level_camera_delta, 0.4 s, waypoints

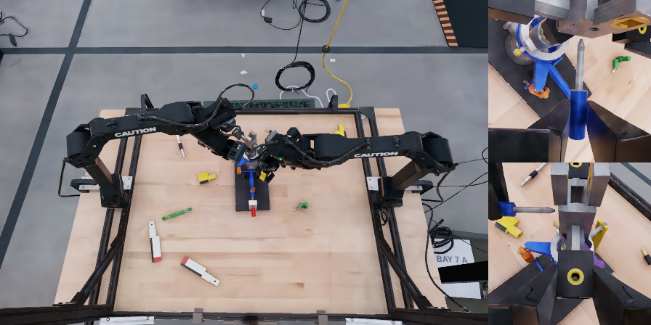R 49 829 398, -55 71 44, 63 0 78, 25. L -43 825 385, 53 84 -9, 67 -49 -55, 12. Camera 1023, -2 92 40, 100 2 0

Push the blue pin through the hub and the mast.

R501509499500500500475 L500499501500501500488
